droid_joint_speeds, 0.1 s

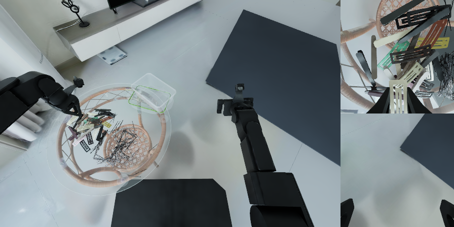R joints -5 8 -1 -84 1 0 33, 605 -275 56, 83 -10 -54, -3 -99 14, 99. L joints 31 -51 -40 71 66 -20 -81, 520 397 86, -8 -15 -99, -43 -89 17, 18. Torso joints 149. Base. Camera 224 25 582, 51 -2 -86, -1 -100 2

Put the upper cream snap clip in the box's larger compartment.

[0.00, 0.00, 0.00, 0.00, 0.00, 0.00, 0.00, 0.01, 0.04, 0.00, -0.02, 0.02, 0.00, 0.11, -0.14, 1.00, 0.000, 0.000, 0.000, 0.00]
